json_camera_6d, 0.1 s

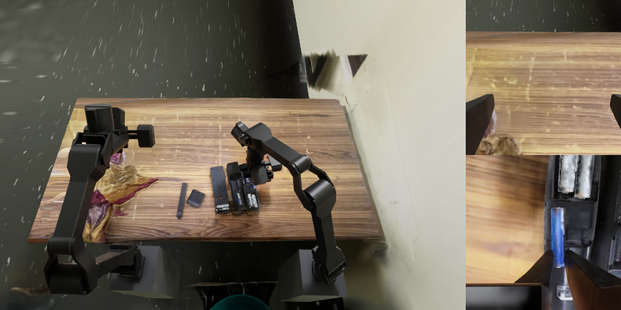R 75 83 1010, 1 60 80, -97 19 -12, 7. L -314 -76 831, 0 -34 94, 100 0 0, 86. Camera 972, 1 -50 -86
{"right": {"position": [0.075, 0.083, 1.010], "rotation": [0.222, 0.779, -0.586, -0.975, 0.185, -0.123], "gripper": 0.007}, "left": {"position": [-0.314, -0.076, 0.831], "rotation": [-0.001, -0.941, -0.338, 1.000, 0.000, -0.002], "gripper": 0.086}}

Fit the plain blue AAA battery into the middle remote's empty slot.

{"right": {"position": [0.027, 0.082, 1.010], "rotation": [0.211, 0.827, -0.521, -0.977, 0.176, -0.116], "gripper": 0.000}, "left": {"position": [-0.314, -0.076, 0.831], "rotation": [0.000, -0.941, -0.339, 1.000, 0.001, -0.001], "gripper": 0.086}}
